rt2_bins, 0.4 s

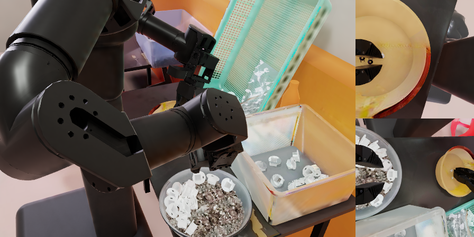R 186 -257 112, 11 49 -87, 98 -21 0, 28. L 245 59 19, -48 -15 -86, -29 96 0, 12. Camera -104 -782 686, 31 75 -58, 92 -39 0

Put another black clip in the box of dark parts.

0 128 128 128 128 129 128 178 128 129 145 129 128 153 255
